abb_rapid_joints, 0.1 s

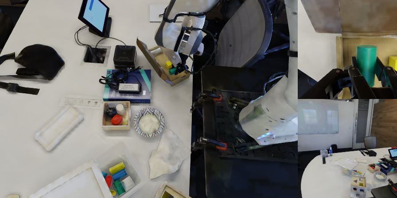R joints -38 41 -3 -132 66 168 40, 310 -316 67, 13 11 -98, 54 -84 -2, 31. Camera 407 298 914, 3 -45 -89, -100 -7 0
MoveAbsJ [-37.9,40.6,-3.0,-132.2,66.3,167.9,40.2], vmax, fine, tool0;
g_MoveTo 30.5;

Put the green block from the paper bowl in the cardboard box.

MoveAbsJ [-40.2,47.0,0.0,-127.1,70.3,171.8,35.3], vmax, fine, tool0;
g_MoveTo 0.0;
